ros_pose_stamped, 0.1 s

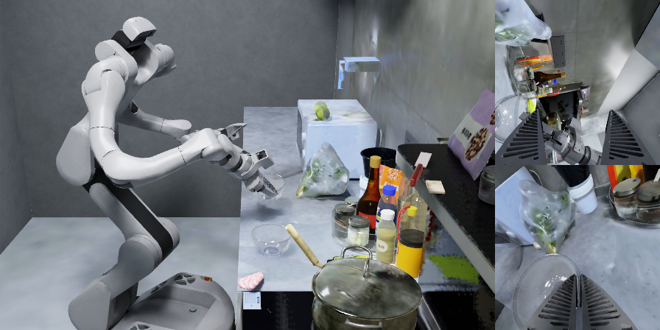R 497 53 106, 33 67 -66, 55 -71 -44, 6. L 357 167 247, 88 -42 21, -25 -6 97, 119. Camera 1023 -1664 864, -32 88 -34, 94 34 0
right_pose: {position: {x: 0.4969, y: 0.0525, z: 0.1060}, orientation: {x: -0.885, y: -0.218, z: -0.267, w: 0.315}}
right_gripper: {position: 0.0058}
left_pose: {position: {x: 0.3569, y: 0.1673, z: 0.2465}, orientation: {x: 0.559, y: 0.291, z: 0.466, w: 0.621}}
left_gripper: {position: 0.1192}

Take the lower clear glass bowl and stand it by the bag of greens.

right_pose: {position: {x: 0.5011, y: 0.0533, z: 0.1049}, orientation: {x: -0.886, y: -0.236, z: -0.275, w: 0.291}}
right_gripper: {position: 0.0000}
left_pose: {position: {x: 0.3569, y: 0.1673, z: 0.2465}, orientation: {x: 0.560, y: 0.291, z: 0.466, w: 0.621}}
left_gripper: {position: 0.1196}
